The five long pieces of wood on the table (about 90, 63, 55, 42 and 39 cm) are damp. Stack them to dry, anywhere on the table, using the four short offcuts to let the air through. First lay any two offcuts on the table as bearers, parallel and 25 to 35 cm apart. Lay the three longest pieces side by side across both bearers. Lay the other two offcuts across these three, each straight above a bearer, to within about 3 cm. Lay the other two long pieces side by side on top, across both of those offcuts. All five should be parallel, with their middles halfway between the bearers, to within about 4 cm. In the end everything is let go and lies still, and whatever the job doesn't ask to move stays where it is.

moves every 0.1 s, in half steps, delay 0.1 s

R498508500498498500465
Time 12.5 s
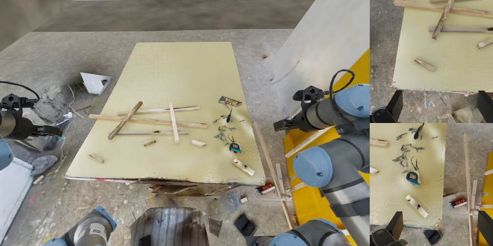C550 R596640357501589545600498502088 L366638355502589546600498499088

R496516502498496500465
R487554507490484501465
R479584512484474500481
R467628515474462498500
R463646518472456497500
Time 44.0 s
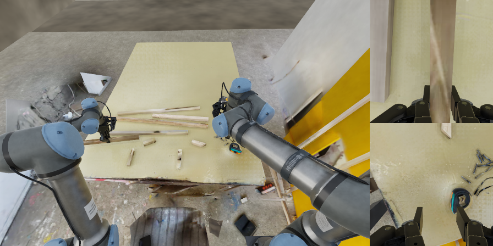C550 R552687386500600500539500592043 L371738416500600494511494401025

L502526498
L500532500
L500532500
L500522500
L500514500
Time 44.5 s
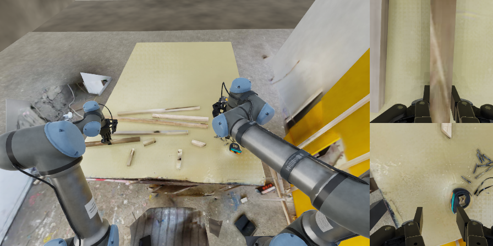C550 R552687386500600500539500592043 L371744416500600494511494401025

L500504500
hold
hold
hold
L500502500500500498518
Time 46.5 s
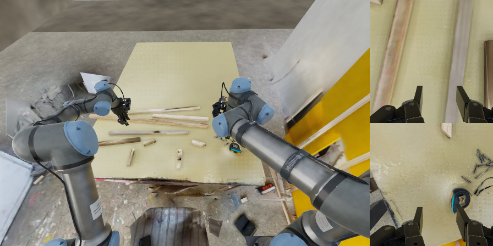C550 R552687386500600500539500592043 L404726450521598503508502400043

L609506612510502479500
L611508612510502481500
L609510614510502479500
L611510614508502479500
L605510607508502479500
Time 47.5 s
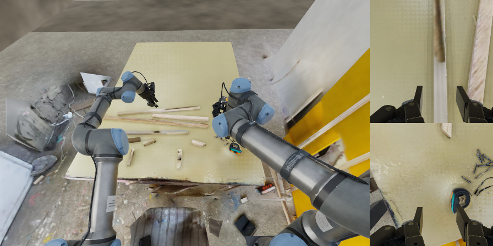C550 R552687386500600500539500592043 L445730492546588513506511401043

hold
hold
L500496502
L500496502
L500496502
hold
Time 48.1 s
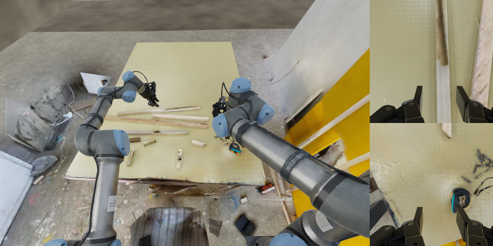C550 R552687386500600500539500592043 L445730492546588513506511401043

hold
L502506496
L501512492502500498500
L501536492
L500548498
L498566502
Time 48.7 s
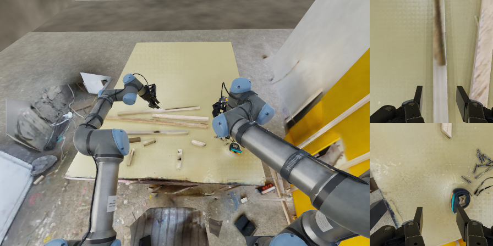C550 R552687386500600500539500592043 L446735491547587514506512401043

L498576500
L498556500
L498534498
L498514498
L498508498
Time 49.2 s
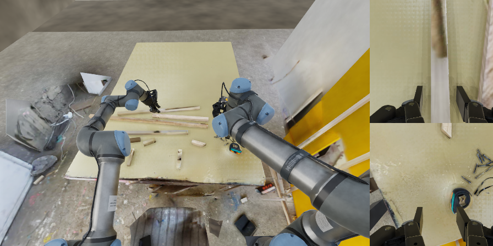C550 R552687386500600500539500592043 L446746491547587514506512401043

hold
hold
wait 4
L498500500500500500460
L498500500500500500460
L498500500500500500460
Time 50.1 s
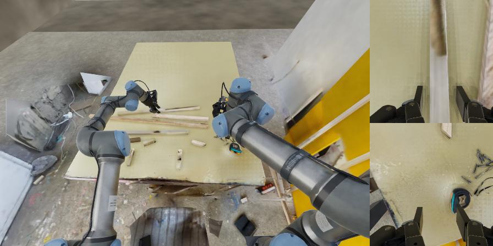C550 R552687386500600500539500592043 L445747491547587514506512401027

L500500500500500500473
L500500500500500500476
L500500500500500500476
L500490500500500500476
L500482500
L500446500
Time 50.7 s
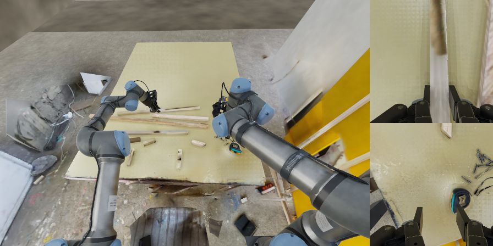C550 R552687386500600500539500592043 L445746491547587513506511401024

L500410502
L501386490
L502390474500500500490
L502422432498502500490
L502452399496504498490
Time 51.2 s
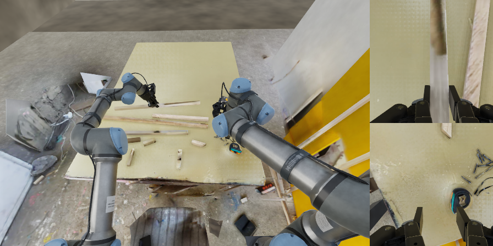C550 R552687386500600500539500592043 L445727486547588512506510401024

L505476365496506498490
L506476357496506498490
L506482349494506499490
L506482351494506499490
L506484351494506499490
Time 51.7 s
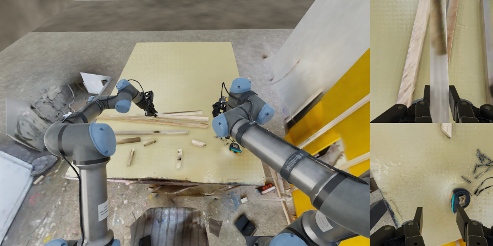C550 R552687386500600500539500592043 L446724453548587505502505400024

L504484349496506498490
L506488349496506498490
L504492349496506498490
L504498349494506501490
L506502349494506499490
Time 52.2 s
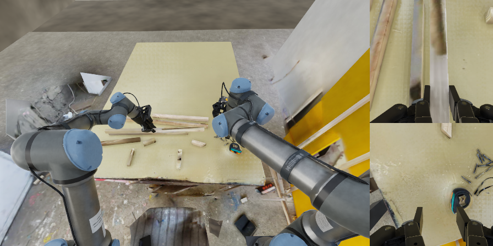C550 R552687386500600500539500592043 L447723418549587499497500400024

L506506349494506501490
L506506349494506499490
L504506357496506500490
L505508367496506498490
L505508403
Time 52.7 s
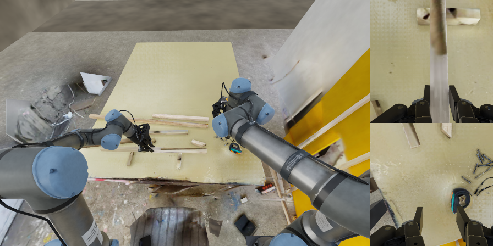C550 R552687386500600500539500592043 L448726384549587492492495400024

L504506431
L501502470
L501500486
hold
hold
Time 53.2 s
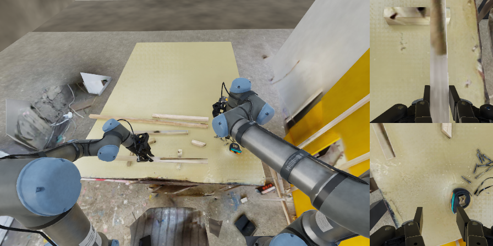C550 R552687386500600500539500592043 L448727375549587491491495400024

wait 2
L504500498500502500490
L506502495
L506514495
L502524500
L500532500
L500532500
L500524498
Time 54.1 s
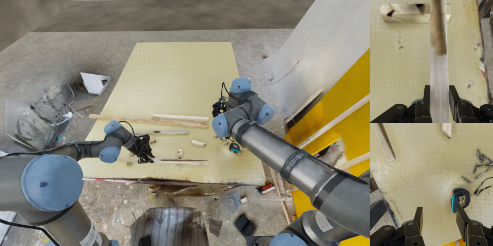C550 R552687386500600500539500592043 L449731375549587491491495401024

L500514498
L500506498
hold
hold
hold
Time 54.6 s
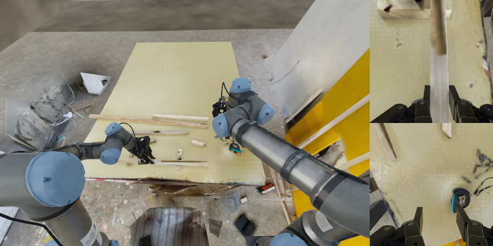C550 R552687386500600500539500592043 L449733375549587491491495401024

hold
L500502500498500498514
L500502500498500498508
L500492500500500500508
L500480502
L500442502
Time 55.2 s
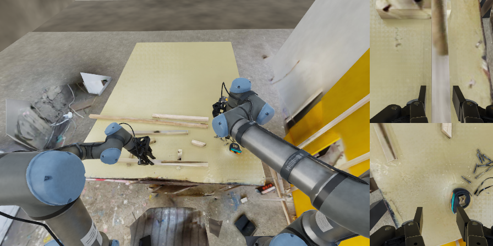C550 R552687386500600500539500592043 L448732375550586491491494401032

L500412504
L494400523500500502500
L490412541501500506500
L478450584501502514500
L471480613504504518500
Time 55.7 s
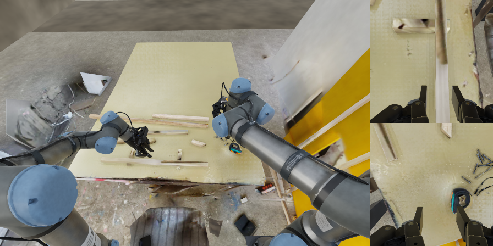C550 R552687386500600500539500592043 L447714381546588490491494401032

L463506640502504522500
L460508646502504524500
L458510653502504526500
L458510653504506526500
L460516652502506524500
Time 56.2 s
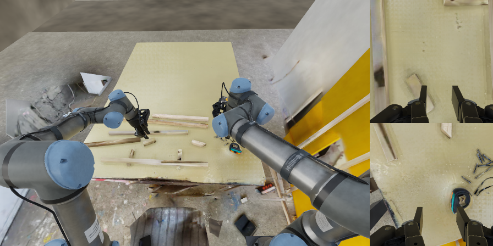C550 R552687386500600500539500592043 L437716415529595491488494401032

L460522652502506524500
L458534653502504524500
L458542651504504526500
L461548644504504524500
L465548638504504522500
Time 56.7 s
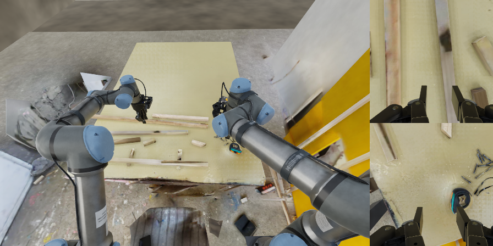C550 R552687386500600500539500592043 L428724449509599493486494401032

L472540603502504516500
L479532574501502512500
L491520533501502506500
L498512516
L502504502
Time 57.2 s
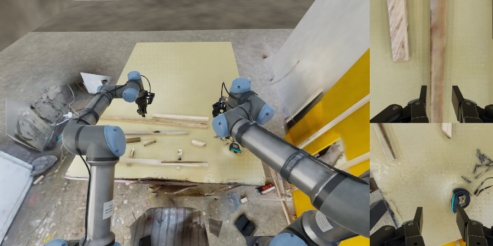C550 R552687386500600500539500592043 L424730465501600494484494401032

hold
hold
hold
hold
L502506496500500500522
L501510492500500500522
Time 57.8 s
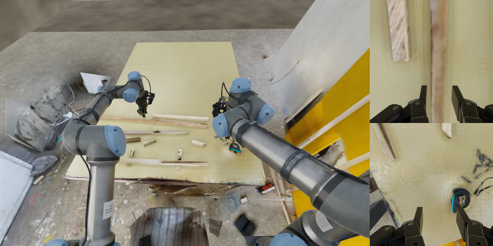C550 R552687386500600500539500592043 L424731465501600494484494401033

L501536492500500500521
L502550498500500500509
L502568500
L500576498
L500554498
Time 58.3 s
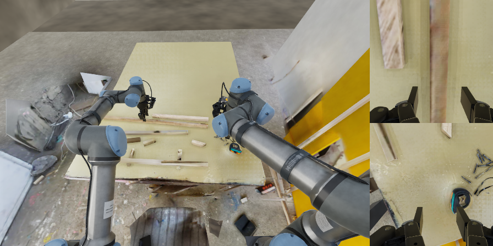C550 R552687386500600500539500592043 L424743464501600494484494401054

L500534498
L500512498
L500508498
hold
hold
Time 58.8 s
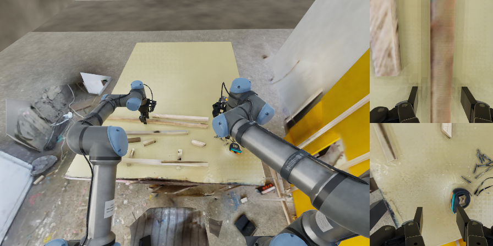C550 R552687386500600500539500592043 L424747464501600494484494401054

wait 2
L500502500500500500460
L500504498500500500460
L498502498500500500460
L500502498500500500462
L500498502500500500475
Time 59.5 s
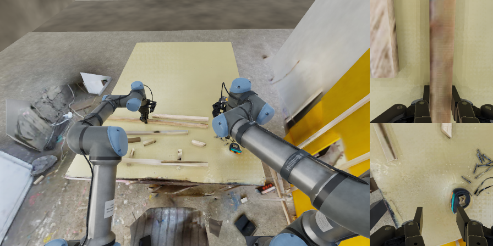C550 R552687386500600500539500592043 L424748464501600494484494401025

L500498502500500500475
L498496502500500500475
L498496500
L500498500
L500486500
L500476500
L500436500
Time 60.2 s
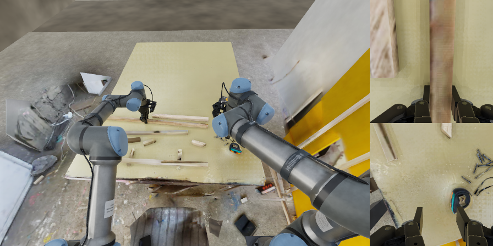C550 R552687386500600500539500592043 L424747463501600493484493402025

L500400504
L506382483
L513390463
L528424415502498500490
L537452386
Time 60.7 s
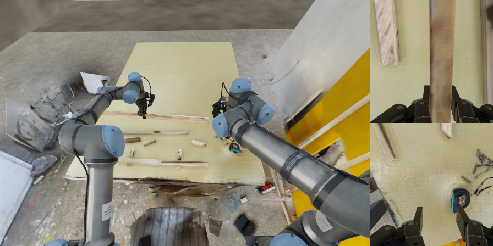C550 R552687386500600500539500592043 L426726457501600493484494401025

L546476355
L548478353502498498490
L550486347
L550488349
L548496347500498500490
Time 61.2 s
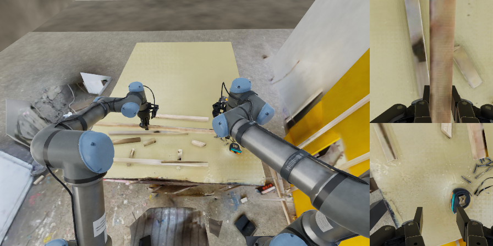C550 R552687386500600500539500592043 L437723423502600494486494401025

L550502347
L546510353500496498490
L547514359
L534514394
L527514421
